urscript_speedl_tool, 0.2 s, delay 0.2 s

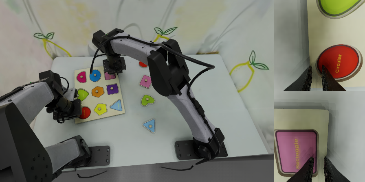R -94 581 422, -6 99 14, 97 2 23, 18. L -249 582 191, 4 100 5, 97 -5 22, 17. Camera 599, 3 88 48, 100 -3 0

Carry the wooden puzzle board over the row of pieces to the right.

speedl(in_tool([0.006, -0.008, -0.050, 0.09, 0.04, 0.01]), a=5) # right
rq_move(220) # right
speedl(in_tool([-0.005, 0.014, -0.025, -0.11, -0.03, -0.06]), a=5) # left
rq_move(255) # left
